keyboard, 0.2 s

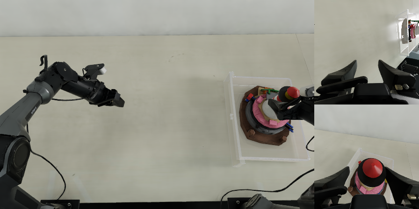R 398 654 322, -30 61 74, 94 7 32, 93. L -144 711 336, 54 84 4, 81 -50 -30, 57. Camera 834, 0 91 42, 100 0 0

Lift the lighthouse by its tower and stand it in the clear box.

R> d1 r6 s7
